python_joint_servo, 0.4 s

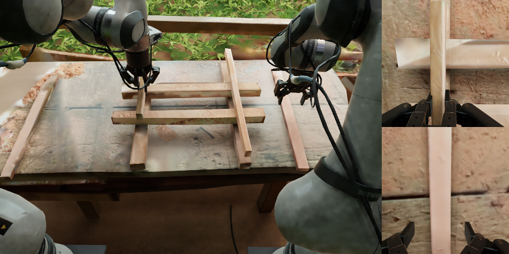R joints -7 31 -4 -114 3 145 -12, 595 -422 52, 0 0 -100, -3 -100 0, 81. L joints -19 24 2 -113 -1 137 -19, 585 129 122, -1 0 -100, 5 -100 0, 21. Camera -180 -37 797, 66 -1 -75, 1 -100 2
right.servo_j([-0.130, 0.549, -0.062, -1.994, 0.053, 2.536, -0.212])
right.gripper.move(0.081)
left.servo_j([-0.331, 0.423, 0.039, -1.976, -0.022, 2.386, -0.334])
left.gripper.move(0.021)

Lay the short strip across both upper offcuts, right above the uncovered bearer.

right.servo_j([-0.132, 0.594, -0.060, -1.991, 0.058, 2.576, -0.217])
left.servo_j([-0.329, 0.455, 0.038, -1.983, -0.025, 2.428, -0.330])
left.gripper.move(0.000)
